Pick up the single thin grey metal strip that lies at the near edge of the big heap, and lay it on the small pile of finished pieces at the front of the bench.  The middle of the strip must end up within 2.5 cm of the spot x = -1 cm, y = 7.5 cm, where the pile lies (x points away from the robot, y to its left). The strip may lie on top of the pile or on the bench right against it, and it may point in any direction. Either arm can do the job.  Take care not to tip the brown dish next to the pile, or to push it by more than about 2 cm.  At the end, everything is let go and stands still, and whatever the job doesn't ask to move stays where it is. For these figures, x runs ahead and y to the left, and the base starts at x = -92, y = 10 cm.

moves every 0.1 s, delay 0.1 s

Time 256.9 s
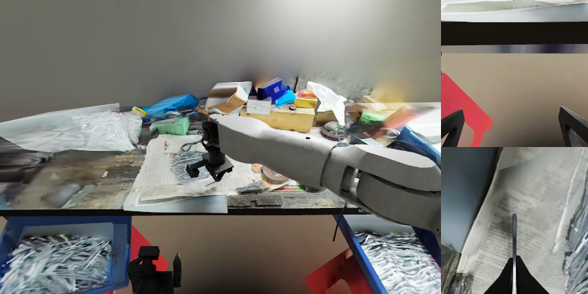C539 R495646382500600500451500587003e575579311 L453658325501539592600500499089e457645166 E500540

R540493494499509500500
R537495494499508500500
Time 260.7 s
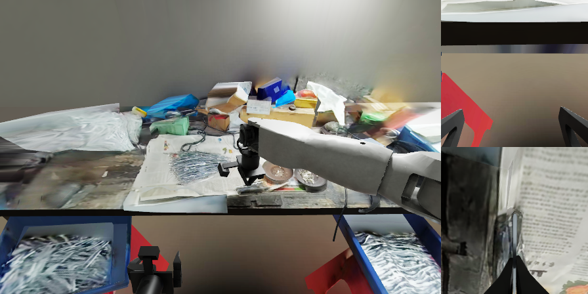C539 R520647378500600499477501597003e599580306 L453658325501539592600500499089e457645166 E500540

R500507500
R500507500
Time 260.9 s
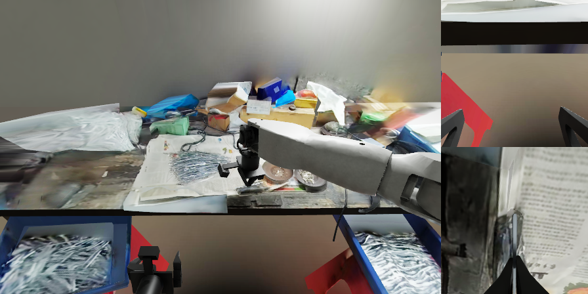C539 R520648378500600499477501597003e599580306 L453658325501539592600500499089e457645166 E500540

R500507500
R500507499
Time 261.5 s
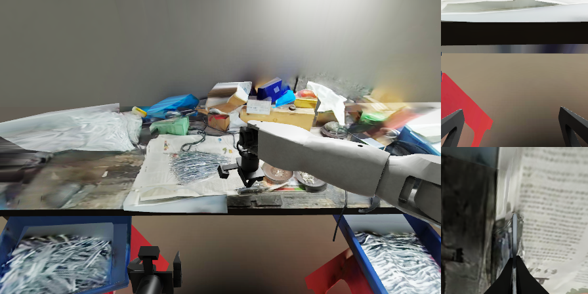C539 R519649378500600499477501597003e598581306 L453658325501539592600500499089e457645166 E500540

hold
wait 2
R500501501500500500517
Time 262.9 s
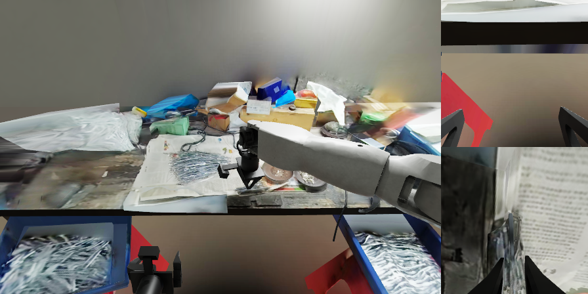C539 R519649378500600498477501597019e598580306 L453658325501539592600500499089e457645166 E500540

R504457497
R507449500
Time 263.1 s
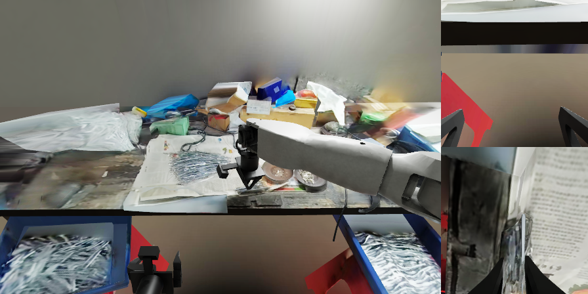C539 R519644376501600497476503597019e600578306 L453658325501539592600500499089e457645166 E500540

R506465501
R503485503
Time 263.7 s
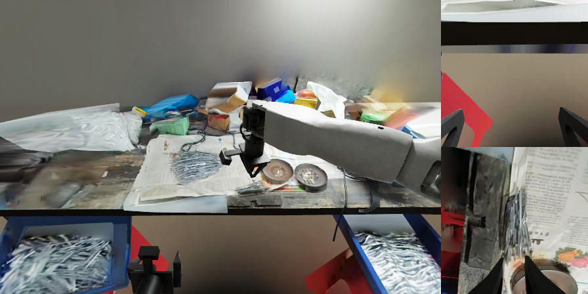C539 R521632376500600499477501597019e603572306 L453658325501539592600500499089e457645166 E500540

hold
hold
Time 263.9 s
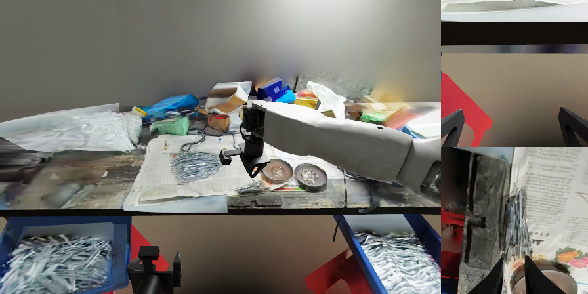C539 R521632376500600499477501597019e603572306 L453658325501539592600500499089e457645166 E500540

hold
hold
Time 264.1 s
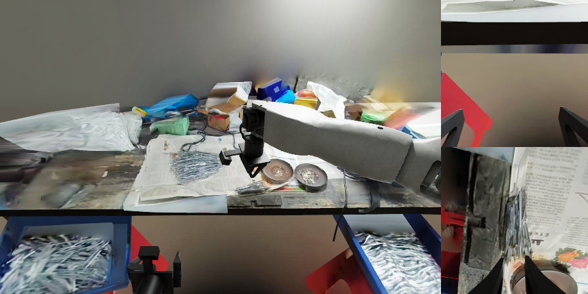C539 R521632376500600499477501597019e603572306 L453658325501539592600500499089e457645166 E500540

hold
hold
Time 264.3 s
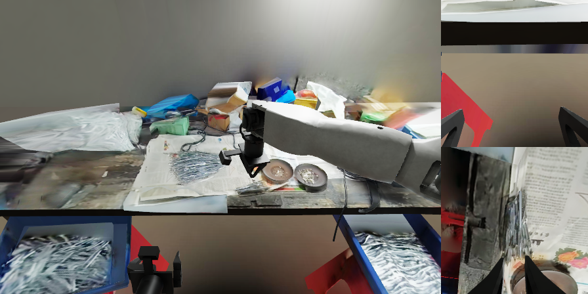C539 R521632376500600499477501597019e603572306 L453658325501539592600500499089e457645166 E500540

hold
hold
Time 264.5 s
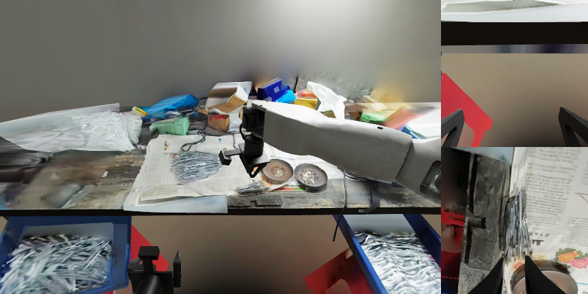C539 R521632376500600499477501597019e603572306 L453658325501539592600500499089e457645166 E500540

hold
hold
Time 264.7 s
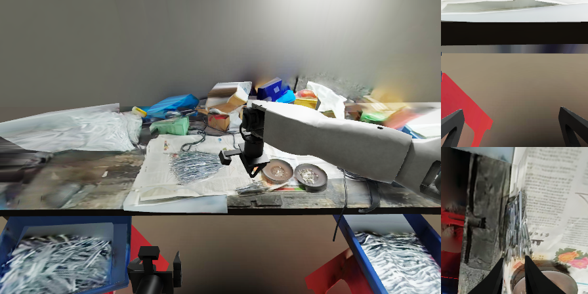C539 R521632376500600499477501597019e603572306 L453658325501539592600500499089e457645166 E500540

hold
hold
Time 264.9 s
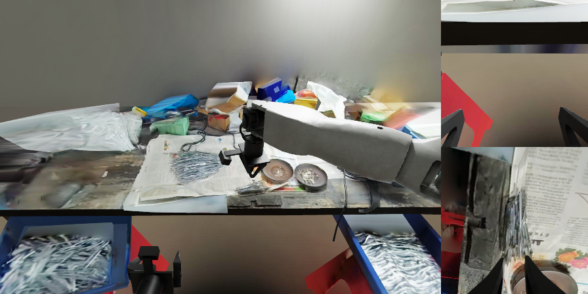C539 R521632376500600499477501597019e603572306 L453658325501539592600500499089e457645166 E500540

done
